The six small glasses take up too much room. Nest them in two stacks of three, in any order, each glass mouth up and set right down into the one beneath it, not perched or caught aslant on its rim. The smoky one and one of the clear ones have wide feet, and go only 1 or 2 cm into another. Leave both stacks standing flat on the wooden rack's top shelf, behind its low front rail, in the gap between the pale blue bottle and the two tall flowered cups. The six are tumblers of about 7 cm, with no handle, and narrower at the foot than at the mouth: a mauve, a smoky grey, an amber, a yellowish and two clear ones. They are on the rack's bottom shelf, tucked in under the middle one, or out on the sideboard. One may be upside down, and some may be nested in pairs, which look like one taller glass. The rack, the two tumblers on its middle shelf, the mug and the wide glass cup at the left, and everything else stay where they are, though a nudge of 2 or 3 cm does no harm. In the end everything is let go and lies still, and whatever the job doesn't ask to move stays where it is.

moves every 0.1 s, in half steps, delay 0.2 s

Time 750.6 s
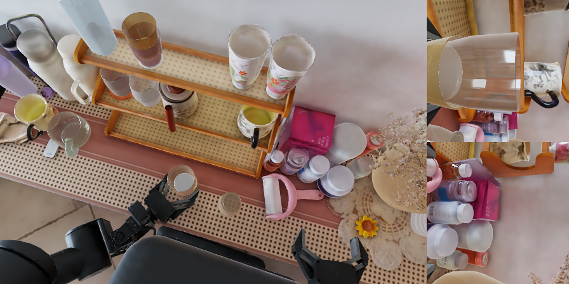C571 R562659256515528595599499484106e533615125 L484688286573512568568500427066e383636217

L497504499
L497504499
L499504498
hold
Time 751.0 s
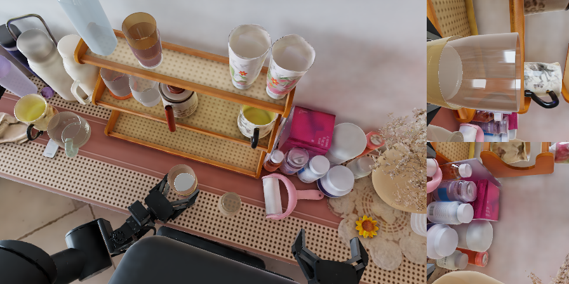C571 R562659256515528595599499484106e533615125 L484688286573512568568500427066e383636216

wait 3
L499486503
L501470508
L504436520
L509404533505498496490
L512378542506498494490
L513370544506500494490
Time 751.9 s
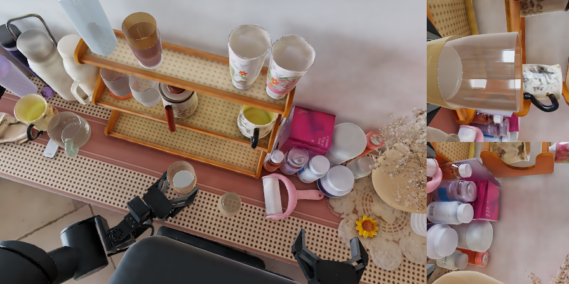C571 R562659256515528595599499484106e533615125 L484683288572516568569500427066e379633218

L514360548507500496490
L514360548507500496490e475468532
L515358546506500494490e480474530
L513360546506500494490
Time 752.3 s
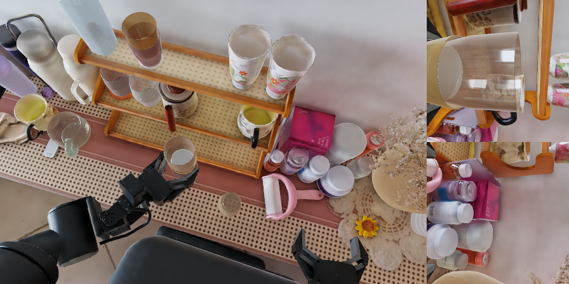C571 R562659256515528595599499484106e533615125 L485662297571516569570500429066e373626224

L511364547509500495490
L509366547511498494490
L507372546509496495490
L507374546509496495490
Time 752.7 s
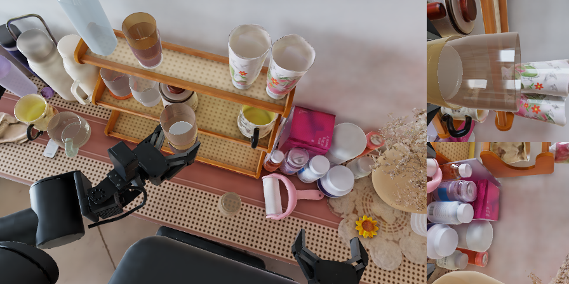C571 R562659256515528595599499484106e533615125 L486641306570516570571498430066e370621232

L506374551511492496490
L504376556511488496490
L508388561513484494490
L511402566513480494490
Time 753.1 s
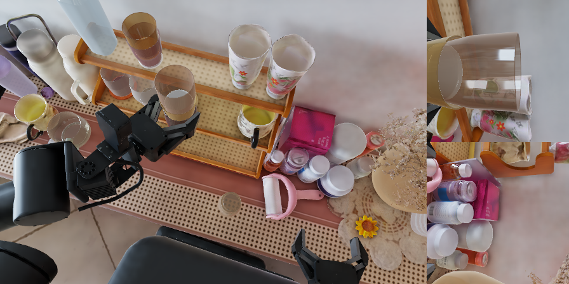C571 R562659256515528595599499484106e533615125 L486623315565518574575498434066e371620243

L519434576511476494490
L523446587511472494490
L518470580509472495490
L520486565506478494490
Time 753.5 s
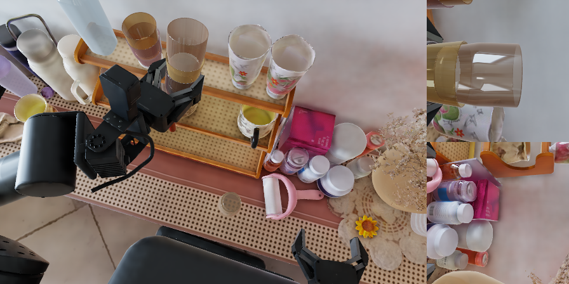C571 R562659256515528595599499484106e533615125 L488613329552516584585500447066e380626257

L514500548504484494490
L500500500500500500490
L500500500500500500490
L499478523507488496490
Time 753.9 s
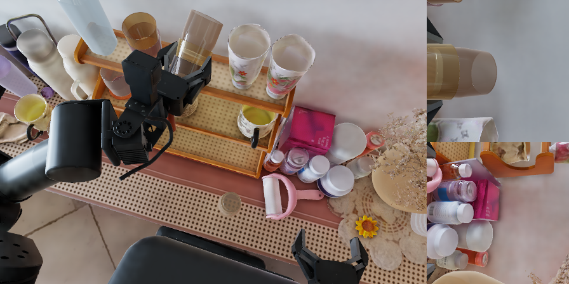C571 R562659256515528595599499484106e533615125 L490614334546516587588501453065e390633263

L502478499
L497474486
L499472490
L499474496507500496490
